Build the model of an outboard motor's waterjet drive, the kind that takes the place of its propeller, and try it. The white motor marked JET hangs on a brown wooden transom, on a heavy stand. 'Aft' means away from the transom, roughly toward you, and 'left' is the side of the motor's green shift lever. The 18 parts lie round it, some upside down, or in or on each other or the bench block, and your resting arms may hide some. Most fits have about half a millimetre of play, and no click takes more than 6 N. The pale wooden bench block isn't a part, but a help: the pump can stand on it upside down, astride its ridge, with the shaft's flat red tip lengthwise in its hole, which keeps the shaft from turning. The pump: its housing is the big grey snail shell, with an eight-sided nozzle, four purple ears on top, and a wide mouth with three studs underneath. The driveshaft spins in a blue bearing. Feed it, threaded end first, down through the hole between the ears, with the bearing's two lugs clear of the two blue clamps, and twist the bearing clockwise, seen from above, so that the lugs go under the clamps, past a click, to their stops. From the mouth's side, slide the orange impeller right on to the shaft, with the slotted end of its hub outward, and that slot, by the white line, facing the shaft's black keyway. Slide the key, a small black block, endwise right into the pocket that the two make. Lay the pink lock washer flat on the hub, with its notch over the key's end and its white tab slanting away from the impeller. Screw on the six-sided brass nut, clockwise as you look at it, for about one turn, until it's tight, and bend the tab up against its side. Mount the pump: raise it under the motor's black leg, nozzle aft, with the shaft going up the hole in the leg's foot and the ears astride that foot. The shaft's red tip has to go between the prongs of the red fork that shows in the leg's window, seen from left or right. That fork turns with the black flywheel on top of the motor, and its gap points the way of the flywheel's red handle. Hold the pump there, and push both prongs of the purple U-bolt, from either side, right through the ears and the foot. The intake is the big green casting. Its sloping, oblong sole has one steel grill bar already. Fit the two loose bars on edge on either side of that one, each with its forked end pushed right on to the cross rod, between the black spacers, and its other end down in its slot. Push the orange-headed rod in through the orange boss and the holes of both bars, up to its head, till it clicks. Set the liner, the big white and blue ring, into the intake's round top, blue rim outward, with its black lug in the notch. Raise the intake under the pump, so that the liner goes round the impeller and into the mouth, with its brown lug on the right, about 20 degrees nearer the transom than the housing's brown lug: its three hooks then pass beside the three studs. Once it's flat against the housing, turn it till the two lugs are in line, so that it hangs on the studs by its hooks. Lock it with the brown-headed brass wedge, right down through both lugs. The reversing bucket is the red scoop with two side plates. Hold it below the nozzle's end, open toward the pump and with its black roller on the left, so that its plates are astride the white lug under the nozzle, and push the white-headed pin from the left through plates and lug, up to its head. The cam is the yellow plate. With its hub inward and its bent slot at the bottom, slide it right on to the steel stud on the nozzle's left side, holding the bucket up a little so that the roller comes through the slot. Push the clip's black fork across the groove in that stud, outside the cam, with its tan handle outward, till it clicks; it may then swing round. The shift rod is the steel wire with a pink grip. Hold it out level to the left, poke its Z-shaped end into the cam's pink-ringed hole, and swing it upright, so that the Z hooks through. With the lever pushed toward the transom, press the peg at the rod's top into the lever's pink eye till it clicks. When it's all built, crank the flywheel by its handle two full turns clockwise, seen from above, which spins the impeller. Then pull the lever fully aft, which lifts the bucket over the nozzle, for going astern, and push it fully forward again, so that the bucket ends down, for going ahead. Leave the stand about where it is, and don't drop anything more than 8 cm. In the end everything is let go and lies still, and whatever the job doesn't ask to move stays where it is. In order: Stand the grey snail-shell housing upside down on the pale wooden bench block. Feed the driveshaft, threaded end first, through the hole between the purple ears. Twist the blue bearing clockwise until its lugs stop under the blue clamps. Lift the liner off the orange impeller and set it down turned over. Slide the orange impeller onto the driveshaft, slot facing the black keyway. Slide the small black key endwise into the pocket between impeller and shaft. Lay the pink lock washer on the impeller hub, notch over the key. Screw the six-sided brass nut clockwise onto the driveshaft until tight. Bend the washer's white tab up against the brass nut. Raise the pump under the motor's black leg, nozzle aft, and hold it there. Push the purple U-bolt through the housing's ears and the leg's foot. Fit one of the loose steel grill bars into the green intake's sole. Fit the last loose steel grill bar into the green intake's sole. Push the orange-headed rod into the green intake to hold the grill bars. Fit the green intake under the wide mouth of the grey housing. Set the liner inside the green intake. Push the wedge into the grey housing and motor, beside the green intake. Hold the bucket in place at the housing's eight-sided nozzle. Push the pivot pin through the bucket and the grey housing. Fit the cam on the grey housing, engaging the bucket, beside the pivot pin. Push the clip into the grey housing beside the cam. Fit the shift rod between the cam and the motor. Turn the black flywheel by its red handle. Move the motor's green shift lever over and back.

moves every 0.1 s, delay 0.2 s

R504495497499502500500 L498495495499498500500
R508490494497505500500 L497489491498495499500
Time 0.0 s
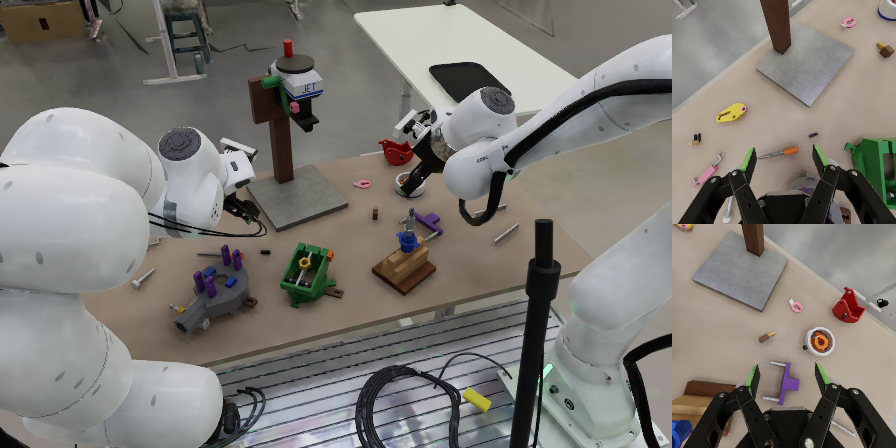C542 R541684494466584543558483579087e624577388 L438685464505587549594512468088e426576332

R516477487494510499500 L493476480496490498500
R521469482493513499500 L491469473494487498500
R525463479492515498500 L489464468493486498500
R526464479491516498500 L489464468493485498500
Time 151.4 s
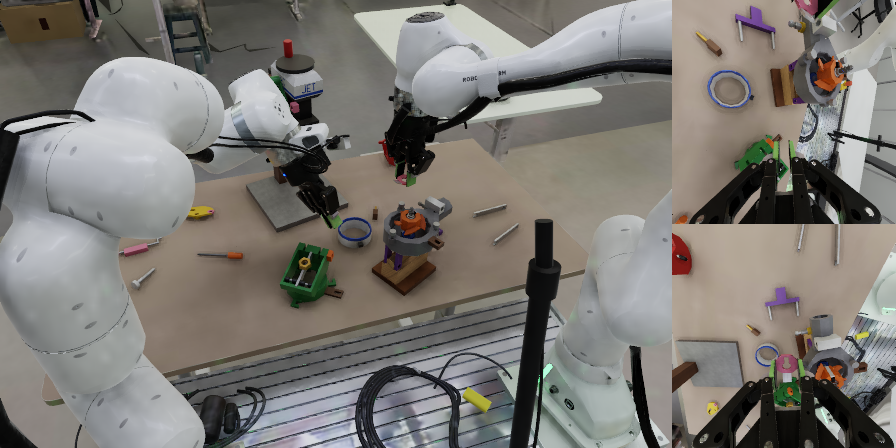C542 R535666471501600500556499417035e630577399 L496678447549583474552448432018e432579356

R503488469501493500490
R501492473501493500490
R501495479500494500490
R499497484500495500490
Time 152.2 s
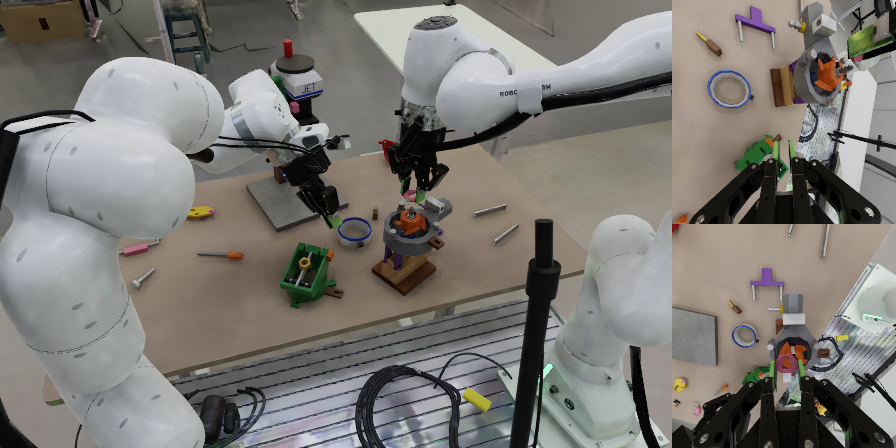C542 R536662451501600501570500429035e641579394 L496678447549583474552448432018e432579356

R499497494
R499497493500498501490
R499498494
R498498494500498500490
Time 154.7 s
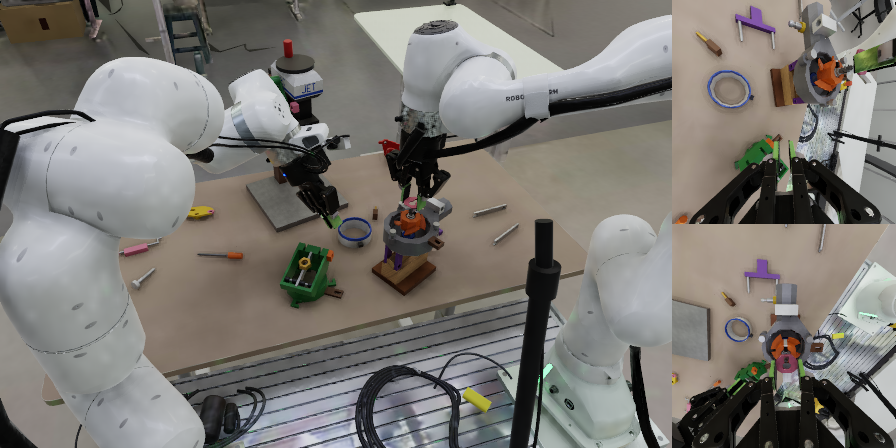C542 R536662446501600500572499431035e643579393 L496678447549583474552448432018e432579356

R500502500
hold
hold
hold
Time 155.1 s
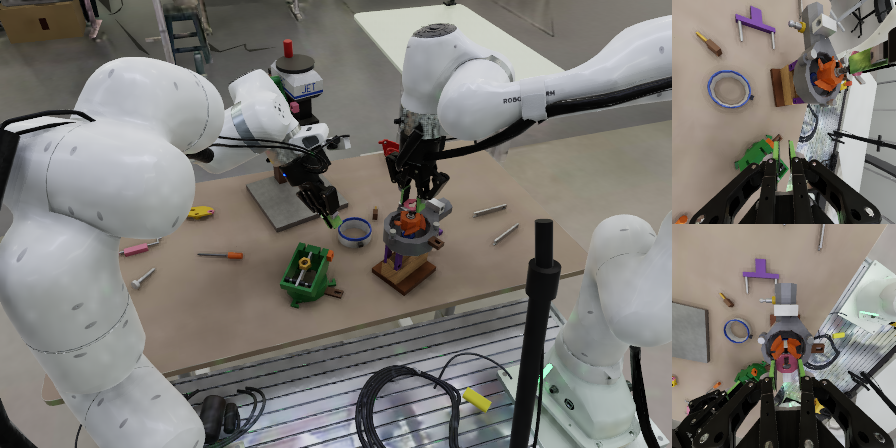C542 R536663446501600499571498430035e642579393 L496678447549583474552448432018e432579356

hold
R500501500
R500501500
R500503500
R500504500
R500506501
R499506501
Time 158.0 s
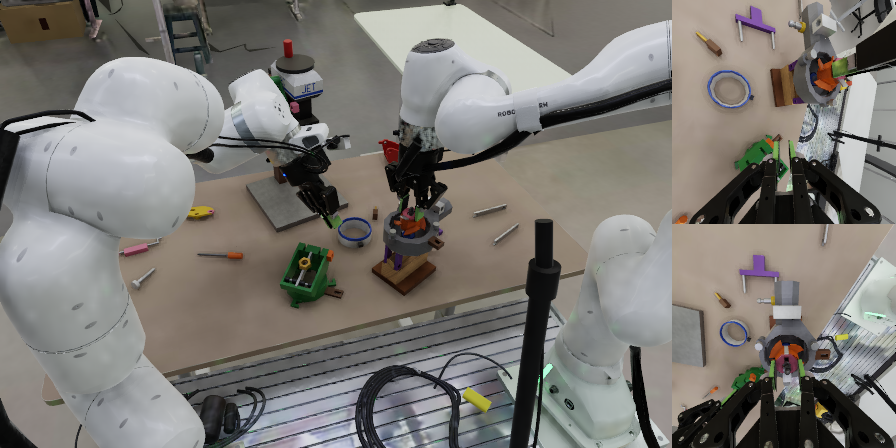C542 R536669446501600499571499430036e641579393 L497678447549583474552448432018e432579356

R500500499500500500505
hold
hold
hold
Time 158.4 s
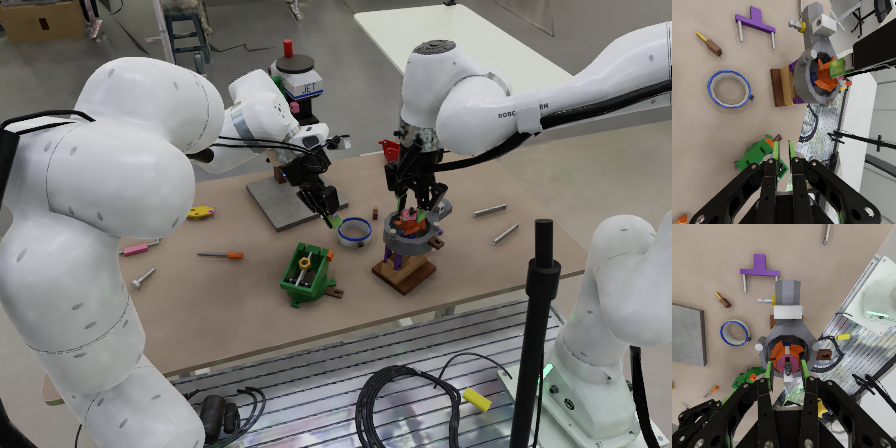C542 R535670446500600500571500430046e641579393 L497678447549583474552448432018e432579356

hold
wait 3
R500495500 L493502499500498501500
R500491500 L486503498500496502500
R499484500 L473505495500493504500
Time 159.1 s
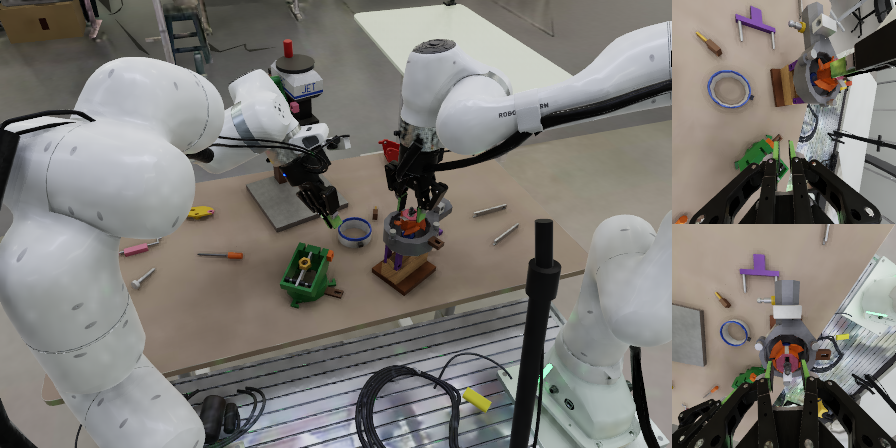C542 R536669446500600500571499430046e642579393 L496678447549583474552448432018e431579355

R498482499500499500500 L466505493500491505500
R498485499 L471505493500493505500
R492489498500495499500 L473504493500493505500
R486491498501492499500 L470504495500491506500
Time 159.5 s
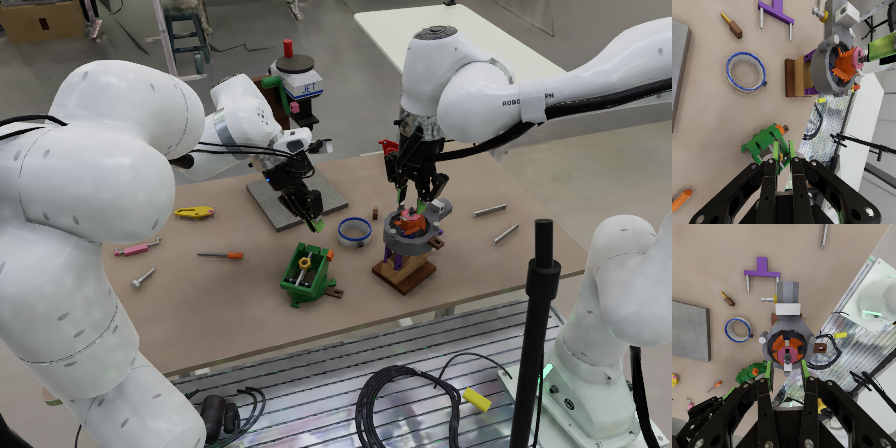C542 R535663446500600500572500430046e642579393 L486680445547586478561451438018e427578351

R482491498501493499500 L467503494500491505500
R478498497501491498500 L466501492500491505500
R474503496501487498500 L467502493500490506500
R472506495502488498500 L468502494500491506500
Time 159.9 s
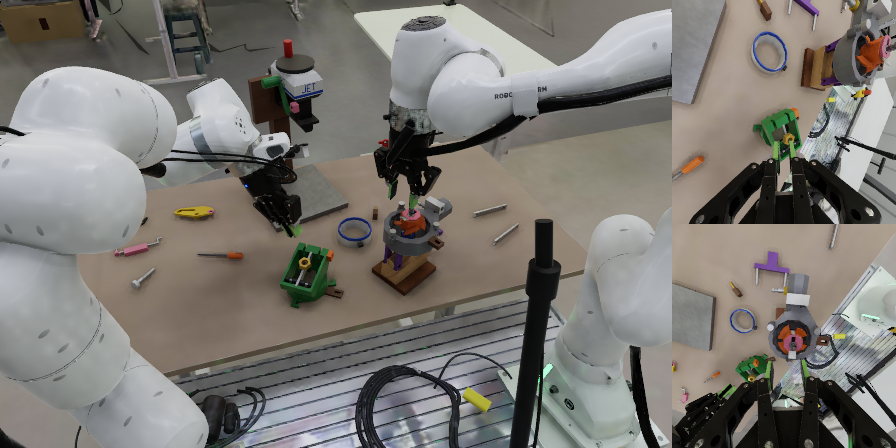C542 R529659444501600501579500438046e637578394 L474681443543589483572455447018e421577345

R472508497502488499496 L468500493500491505500
R473510497502487499500 L467498494499490506500
R474512497502488499500 L468498494500491506500
R472513497502488498500 L468496493500492506500
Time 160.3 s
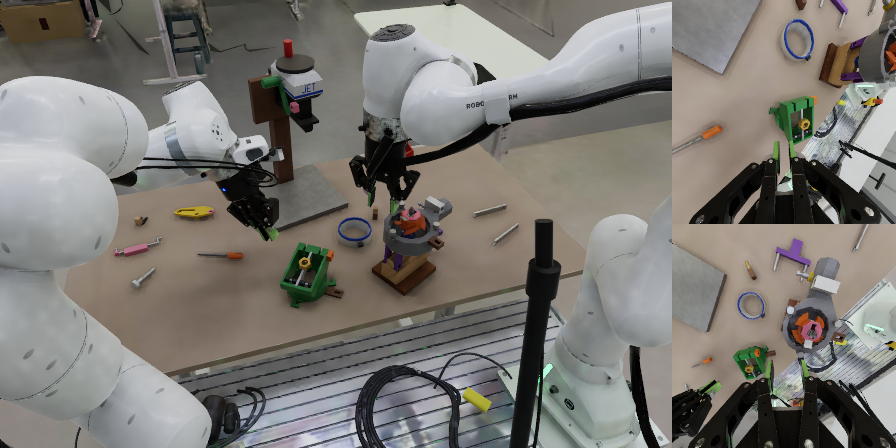C542 R519662442503600504589499454043e628577396 L460682441539591488582460458018e416577338

R472513497502487498500 L468496493500491506500
R473513497502488498500 L468496494500491505500
R472515497502488499500 L468494493499492505500
R472515497502486499500 L467494493499491506500
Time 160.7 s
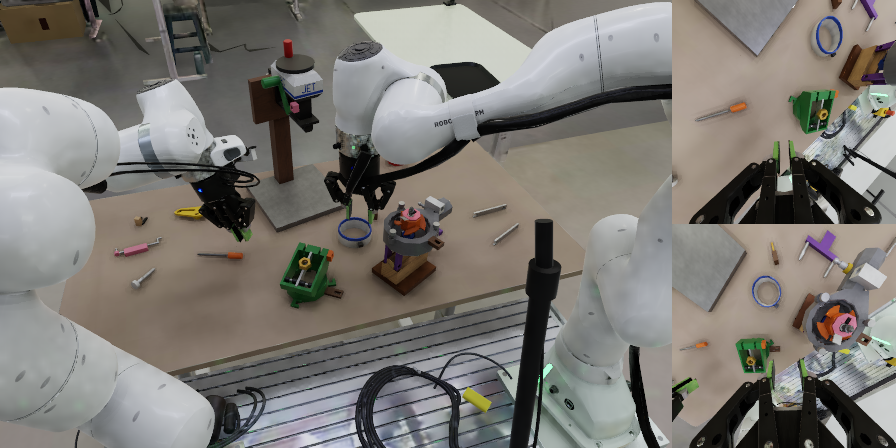C542 R507667439505600507596497471041e617577397 L447680439533594493589467470018e413577331

R473515498502487499500 L469493494500491506500
R473518497503488498500 L472492493500492505500
R472518498503487499500 L472492493499492505500
R473519496502488499500 L472492494499493505500
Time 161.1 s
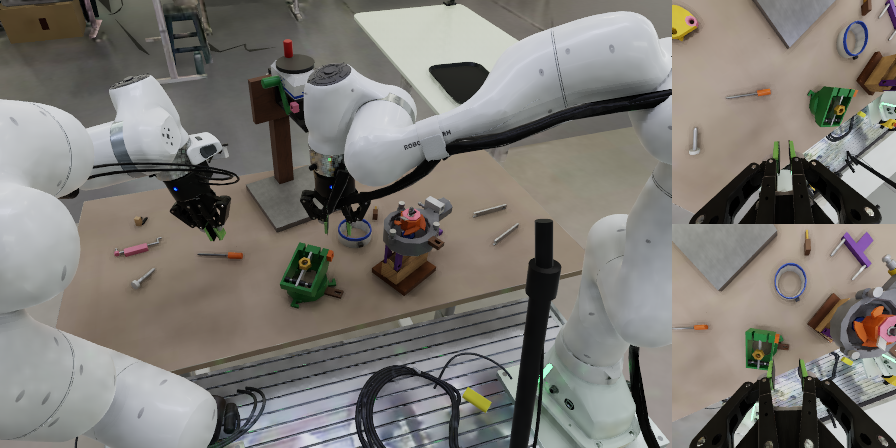C542 R496674437505599510599496489041e606579398 L434677437527596496595473482018e412578325

R477519498501490499500 L481493496500495504500
R482516500502492499500 L490496497500497503500
R485514500502493499500 L493498498
R488512499501495499500 L493498498500498501500
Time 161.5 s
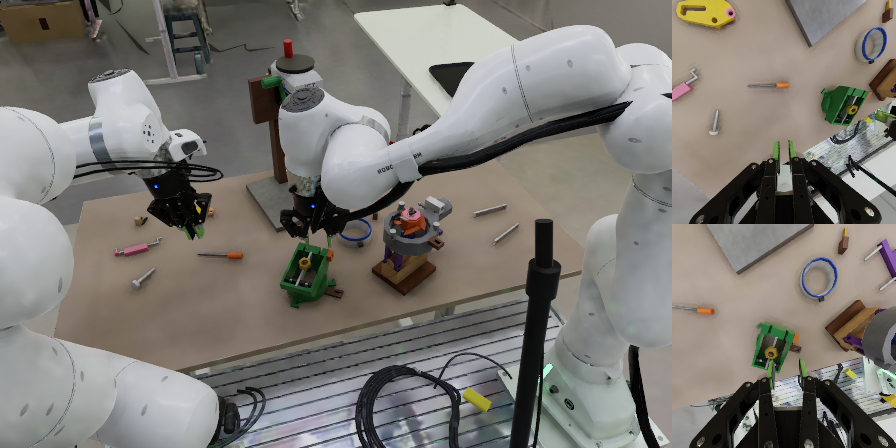C542 R487682435505599513600495505041e596581399 L425675435522597497597477491018e412579320

R490510500501496500500 L494498498
R493506501501497500500 L496498498
R495506501501497500500 L498500498
R495506501 L498500498
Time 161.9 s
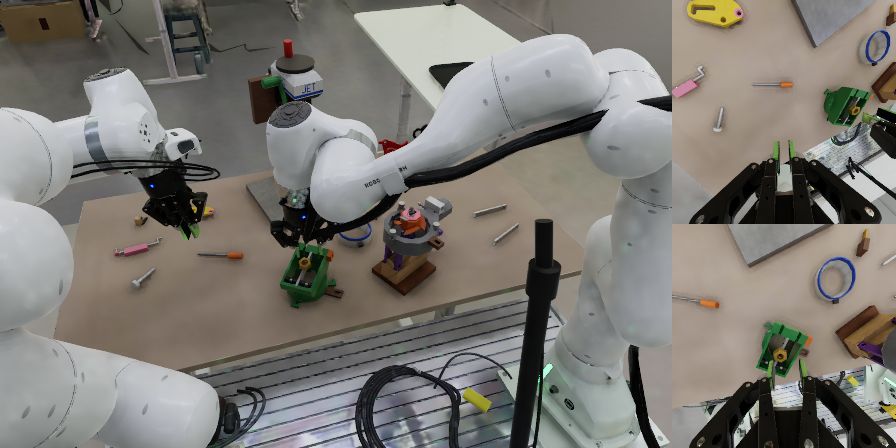C542 R482686434505599515599494512041e591583399 L423674435522598498597478493018e412579320

R494507501501497500500 L499499498
R494507501 L499499499
R494506501501498500500
R495504501
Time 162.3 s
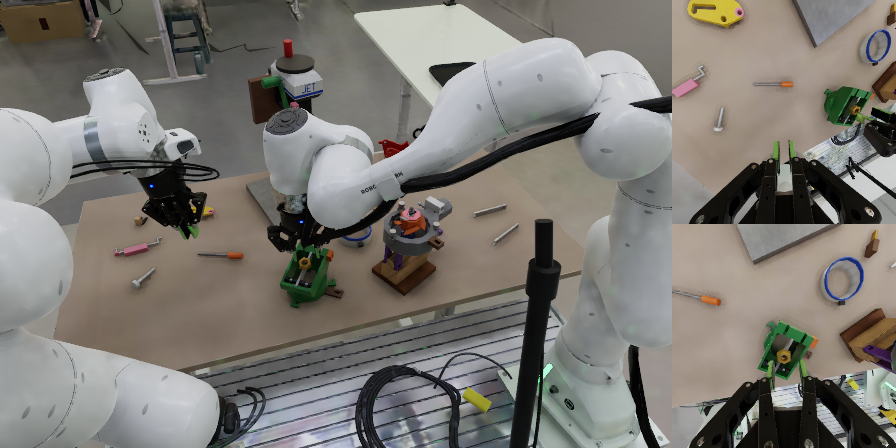C542 R480688434504599515599493516041e589584399 L423674435522598498597478493018e412579320

R497502501
R499501502
R500501502
R500501502
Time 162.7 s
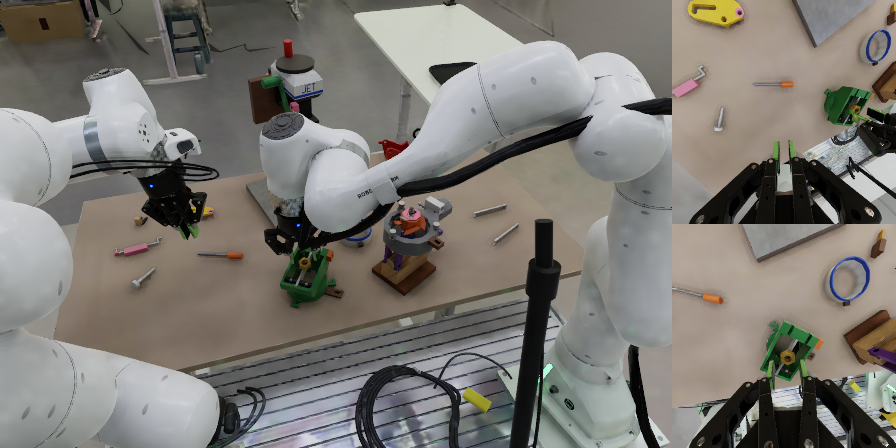C542 R479689433504599516598493517041e588585400 L422674435521598498597478493018e412579319

R500501502
R500501502
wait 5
R500502500500499500500
R500504501
R501507501
R501508501500499499500
R501508501
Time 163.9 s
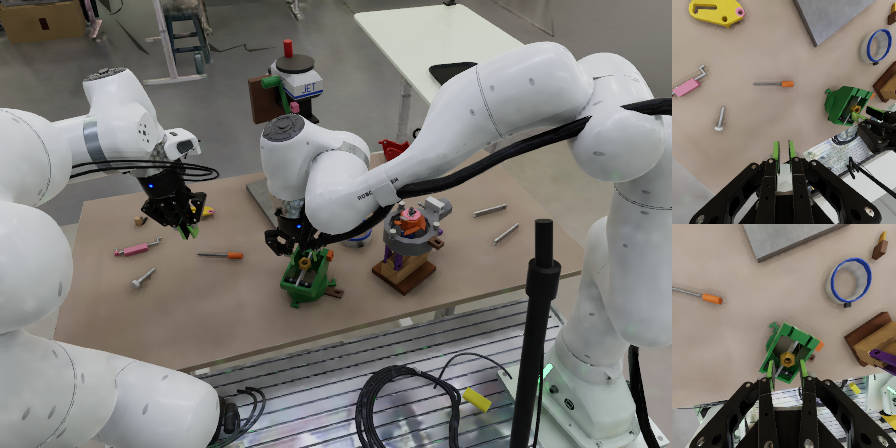C542 R479691434504599516598493517041e588585400 L422674435521598498597479493018e412579319

R500504501
R500504501
R501505501
R501505501
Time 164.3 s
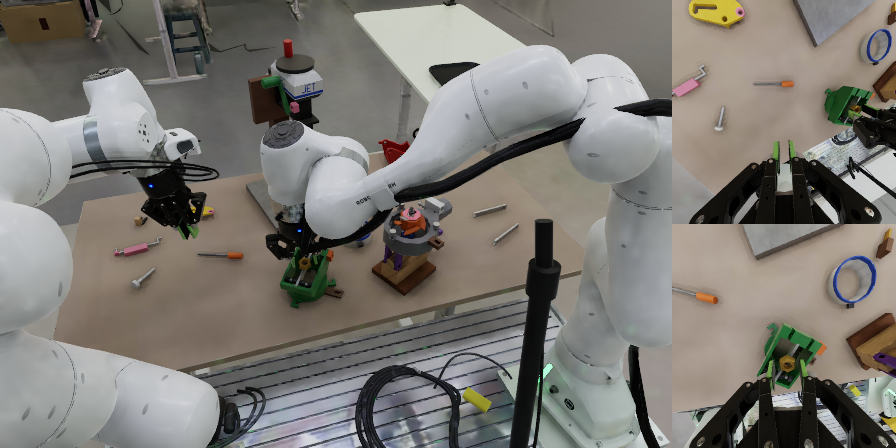C542 R480694434505599516598492518041e586586400 L422674435521598498597479493018e412579319

R500503501
R500501500
hold
hold
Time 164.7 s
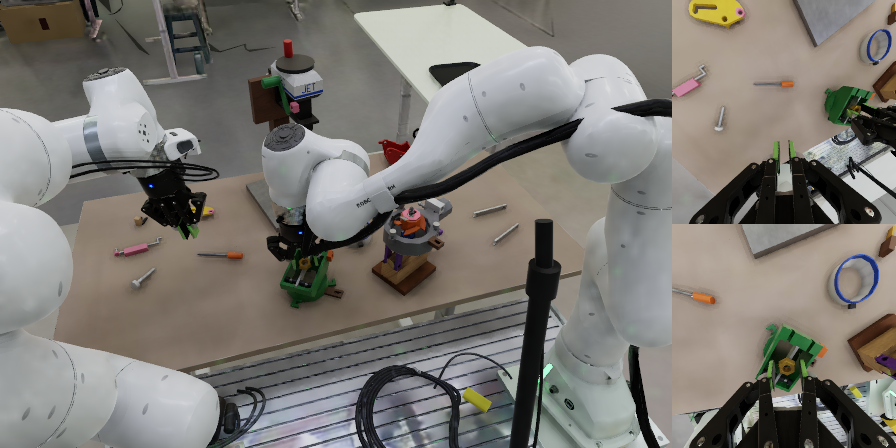C542 R480695435505599516598492518041e586586400 L422674435521598498597479493018e412579319

R500500500500499500460
R500500500500499500460
R500500500500500500461
R500500500500500500471
R500500500500500500473
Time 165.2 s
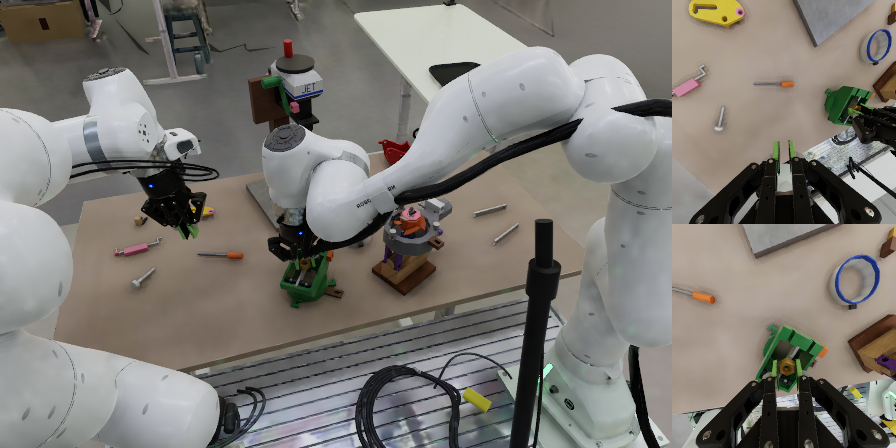C542 R480695435505599516598492519028e586586400 L422674435521598498597479493018e412579319

R500500500500500500473
R500500500500500500473
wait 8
R500497500
R500493500
R501484500500498500490
R504478500499495499490
R508477500498490498490
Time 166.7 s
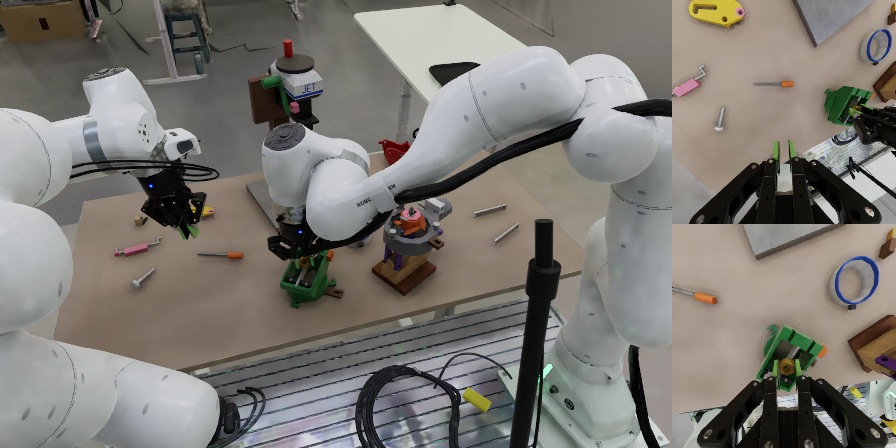C542 R480694435504599516598493519026e587585400 L422674435521598498597479493018e412579319

R510480501498486497490
R511484501497483497490
R513485500497482497490
R513487500497482497490
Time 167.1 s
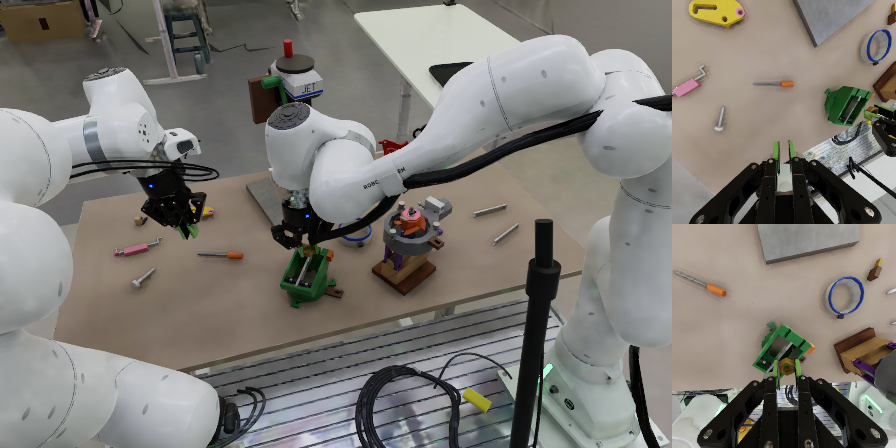C542 R482685436504599516593490536026e591583400 L422674435521598498597479493018e412579319

R513488500497483497490
R512489500497483498490
R513489501497482498490
R513490500497482498490
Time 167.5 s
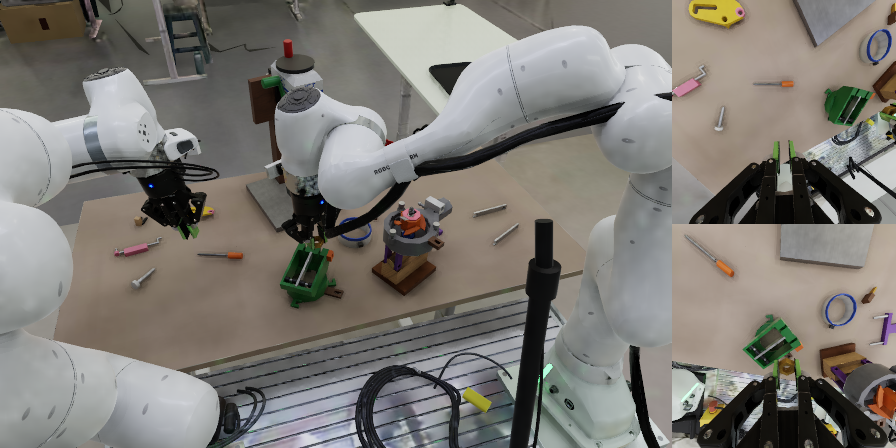C542 R487680436505599514580488559026e596581399 L422674435521598498597479493018e412579319

R513491499497482498490
R512492500497482498490
R513491501497482498490
R513491501497482498490
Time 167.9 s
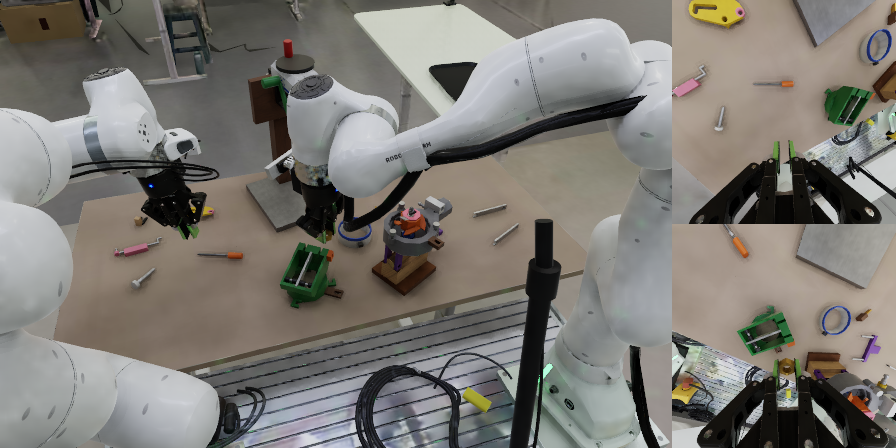C542 R492676437504599512560488579026e601580399 L422674435521598498597479493018e412579319

R513492500497482498490
R513493500497482498490
R512493500497482498490
R512493501498482499490
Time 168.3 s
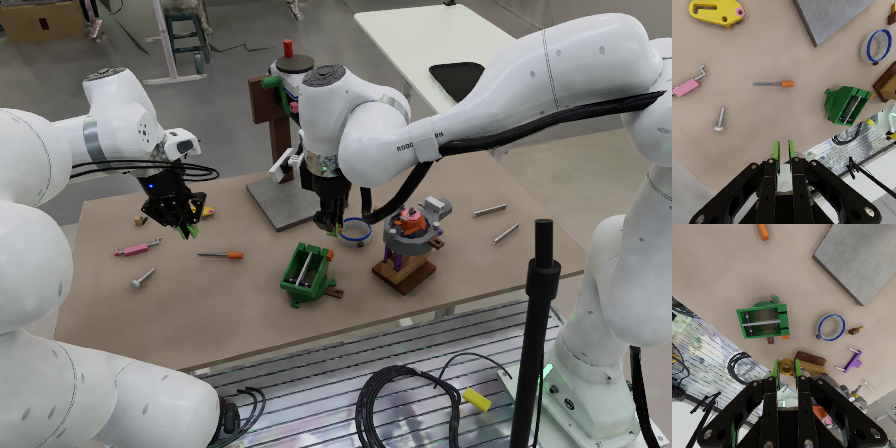C542 R497673438504599510536489593026e605579398 L422674435521598498597479493018e412579319

R513493501498482499490
R513493500497482499490
R513494501497482499490
R512494501497482499490
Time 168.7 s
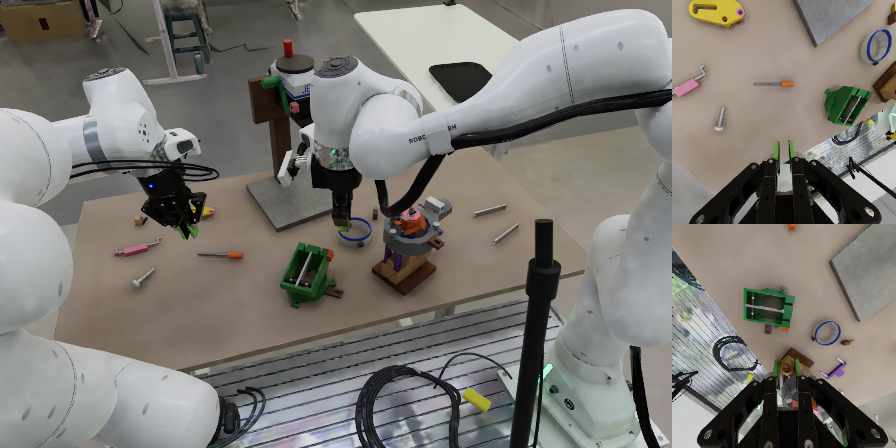C542 R501671439504600509510491599026e610578397 L422674435521598498597479493018e412579319

R513494501498482499490
R513493500498482499490
R513493500498482499490
R513494501497482499490
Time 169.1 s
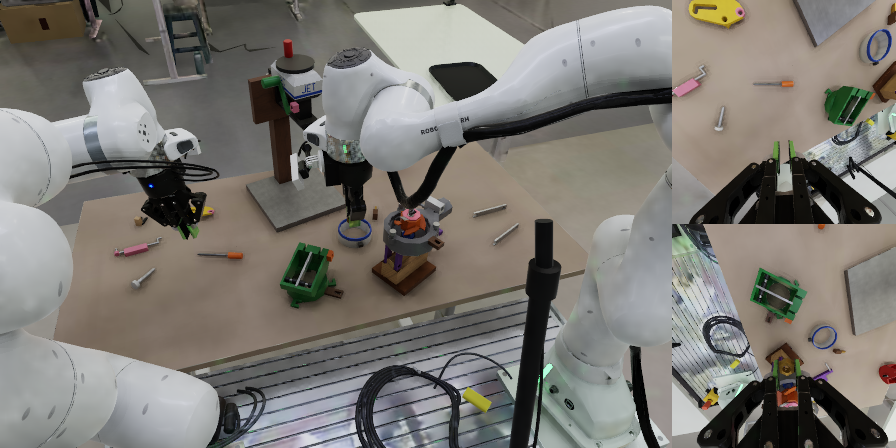C542 R506668440504600508482493598026e614577397 L422674435521598498597479493018e412579319

R512494501497482499490
R512494501497482499490
R512493500498482500490
R513493500498482500490
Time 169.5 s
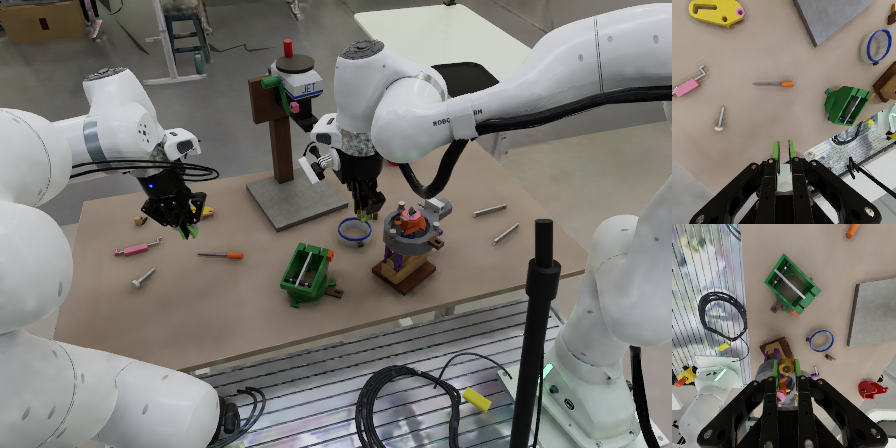C542 R511666441503600506456496590026e619577396 L422674435521598498597479493018e412579319

R513494500498482500490
R513495500498481499490
R512495500498481499490
R513495501498482500490
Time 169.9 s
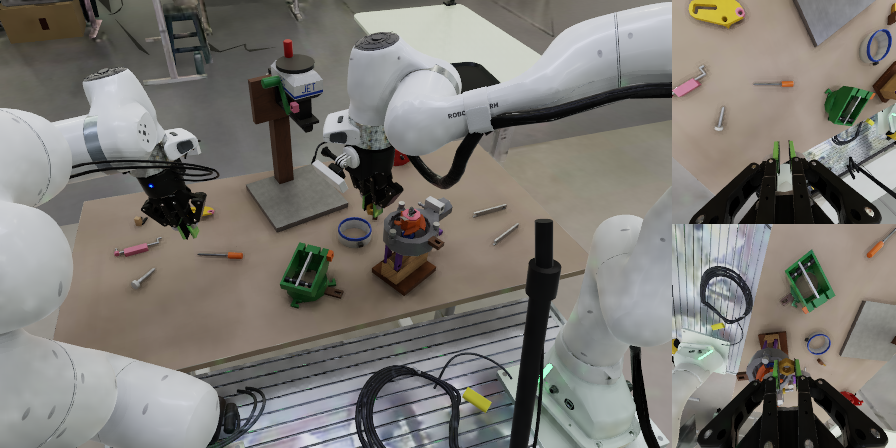C542 R516663442503600505434498575026e624577395 L422674435521598498597479493018e412579319

R513494501498482500490
R513495501498482500490
R512495500498482499490
R512496501499482500490
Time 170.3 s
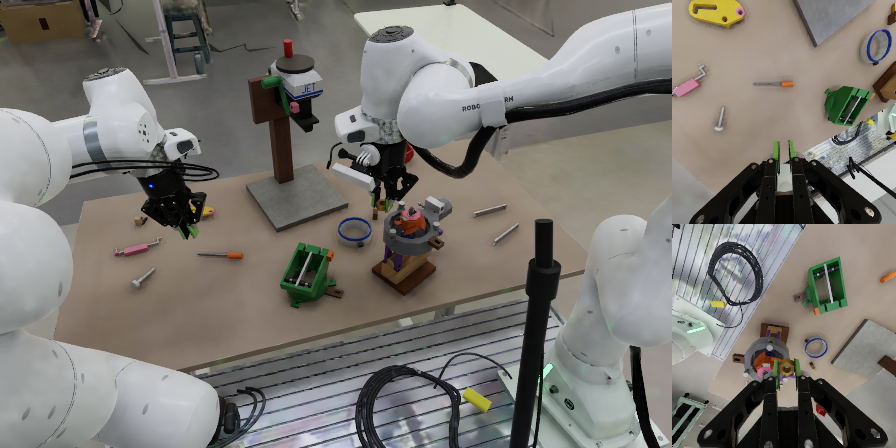C542 R521661443502600504416500554026e628577394 L422674435521598498597479493018e412579319

R513496501499481500490
R513497501499481500490
R513498501498482500490
R512499501498482500490
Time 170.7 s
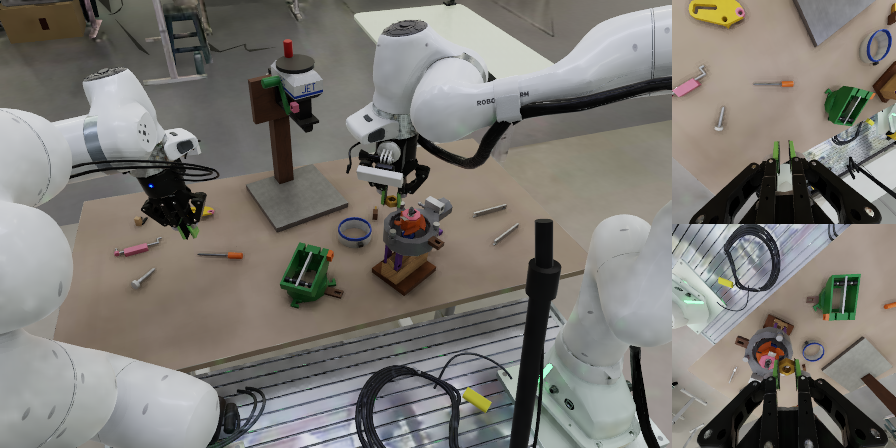C542 R525660444502600503404501529026e633577394 L422674435521598498597479493018e412579319

R512499501498482500490
R512500500499482500490
R511501500499484500490
R508501500499489500490
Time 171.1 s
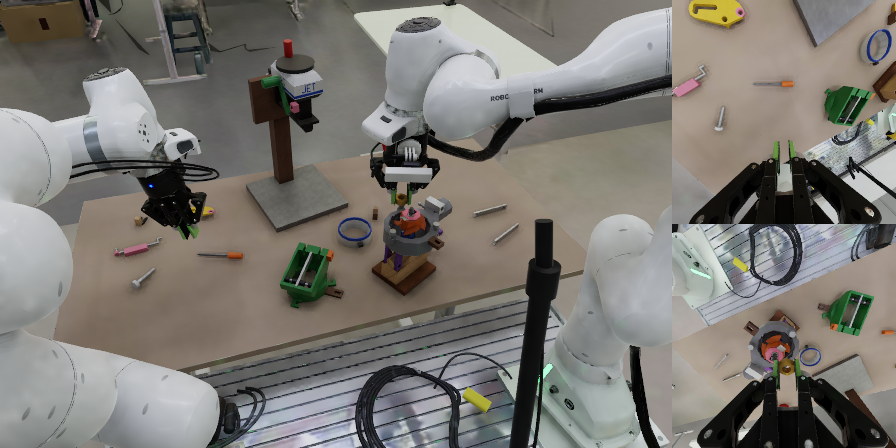C542 R530659445501600502400501502026e638578394 L422674435521598498597479493018e412579319

R507501500499491500490
R506501500500490500490e510502506
R508502500499489500490
R506501500499493501490
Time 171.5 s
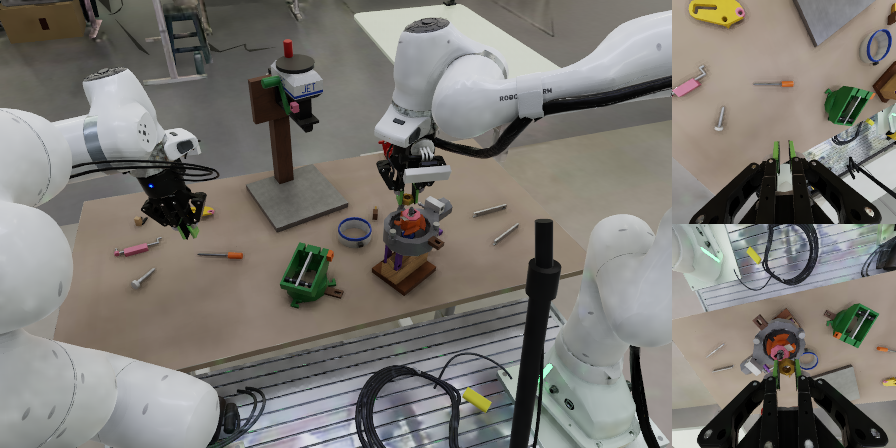C542 R533660445501600502401501485026e641578394 L422674435521598498597479493018e412579319

R504501500499495500490
R503501499500494500490
R503501499500496500490
R502500499
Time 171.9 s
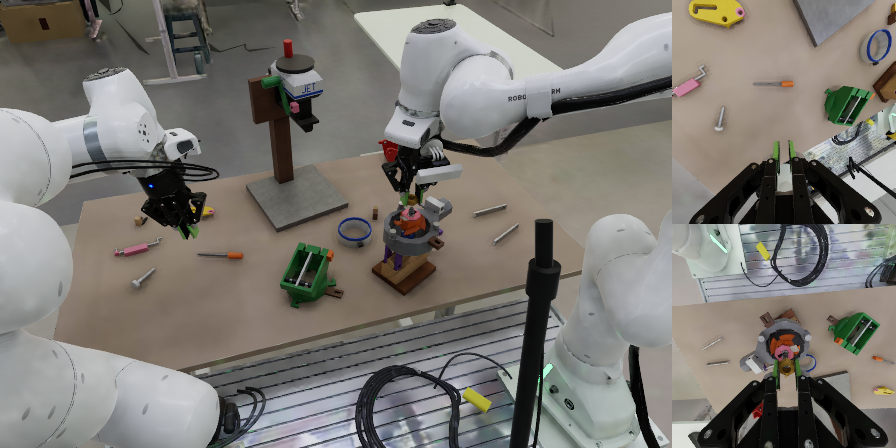C542 R535661446501600501403501474026e644579396 L422674435521598498597479493018e412579319

hold
hold
hold
hold
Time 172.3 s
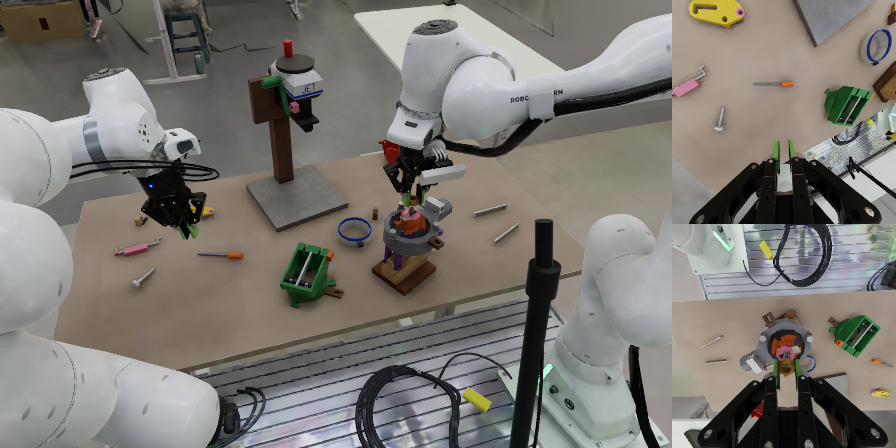C542 R536661446501600502404501472026e644579396 L422674435521598498597479493018e412579319

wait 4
R500501500
R501504500499501500490
R501505500
R500505500
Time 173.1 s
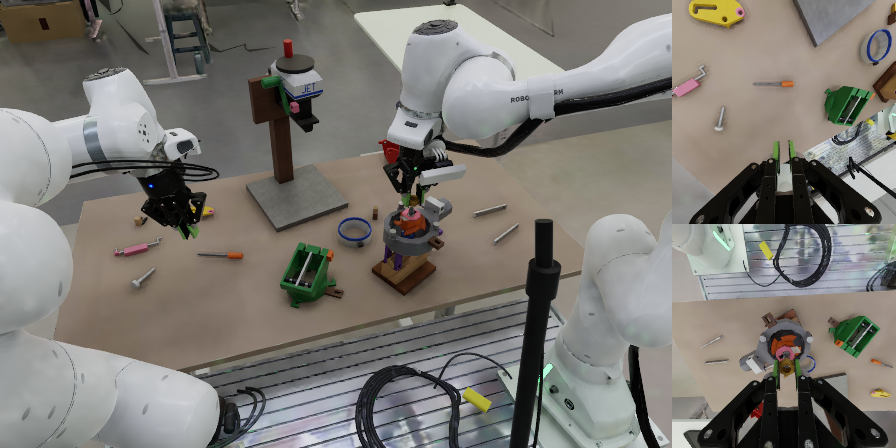C542 R536661446501600501404501472026e644579396 L422674435521598498597479493018e412579319

R499503499
R499502499
hold
hold
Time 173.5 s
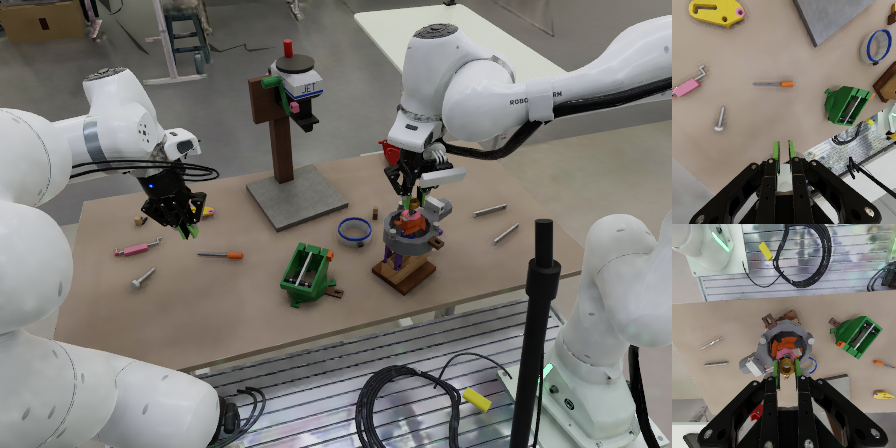C542 R536663445501600501404501473026e645579396 L422674435521598498597479493018e412579319

hold
R499501500
hold
R499503500
R500504500
R500506500
R500505500
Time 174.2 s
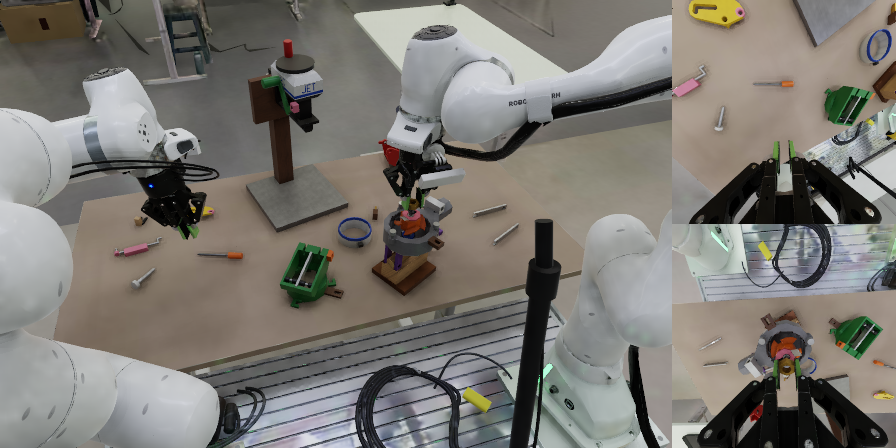C542 R536663445501600500404501473026e644579396 L422674435521598498597479493018e412579319

R500504501
R500502501
hold
hold
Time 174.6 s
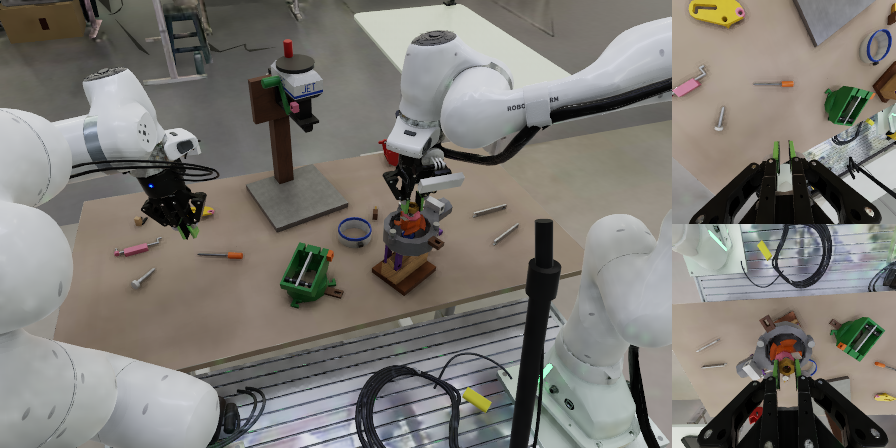C542 R536665445501600500404501473026e644579396 L422674435521598498597479493018e412579319

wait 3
R500501501500500500514
hold
hold
R500500500500500500496
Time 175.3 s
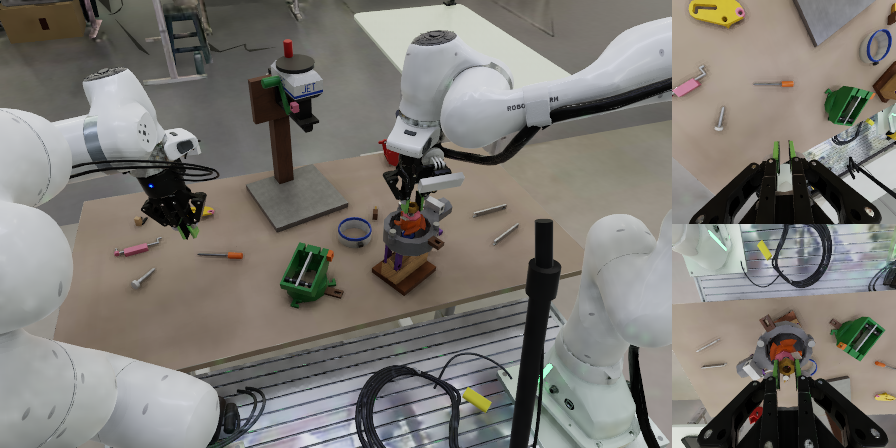C542 R536665445500600500404501473029e644579396 L422674435521598498597479493018e412579319

R501498499500500500488
R501498499500500500489
R501498499
hold
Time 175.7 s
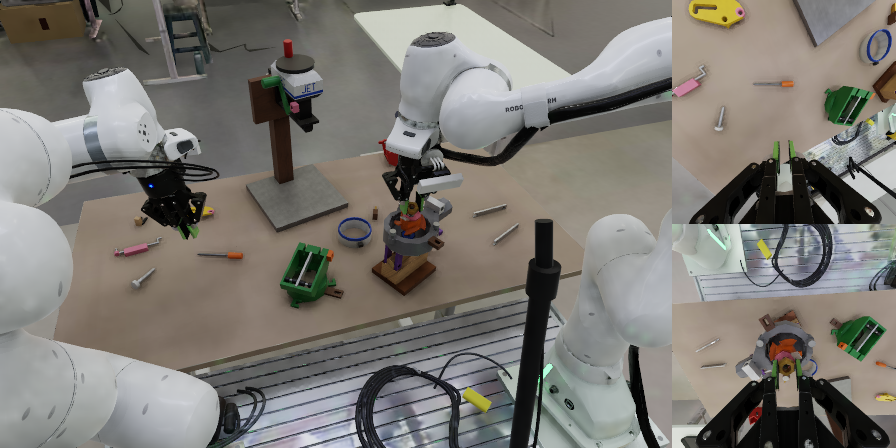C542 R535666446501600501404501473029e644579396 L422674435521598498597479493018e412579319

hold
hold
hold
hold
